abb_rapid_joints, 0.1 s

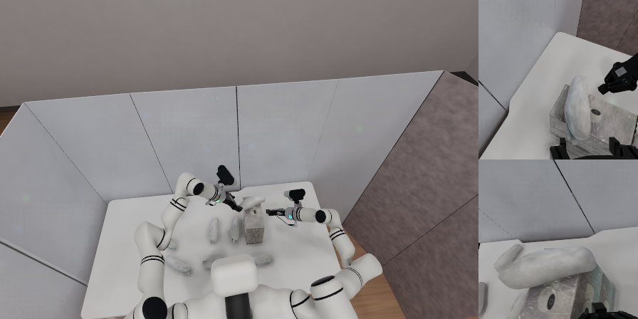R joints 22 88 -99 -78 82 54 -7, 452 -171 175, 47 56 -68, 31 -83 -47, 0. L joints -75 -97 96 61 -65 -84 20, 457 -21 277, 22 -45 -87, -90 -44 0, 62. Camera -115 -5 1291, 63 -4 -78, -9 -100 -2
T_ROB_R: MoveAbsJ [22.5,88.1,-99.2,-78.4,82.2,53.5,-6.9], vmax, fine, tool0;
T_ROB_R: g_MoveTo 0.0;
T_ROB_L: MoveAbsJ [-74.6,-97.2,96.4,61.5,-64.8,-83.7,19.8], vmax, fine, tool0;
T_ROB_L: g_MoveTo 61.7;

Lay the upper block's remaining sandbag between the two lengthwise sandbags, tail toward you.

T_ROB_R: MoveAbsJ [22.1,89.4,-99.5,-76.8,82.5,52.8,-8.7], vmax, fine, tool0;
T_ROB_L: MoveAbsJ [-74.6,-97.2,96.4,61.4,-64.8,-83.7,19.9], vmax, fine, tool0;
T_ROB_L: g_MoveTo 61.9;
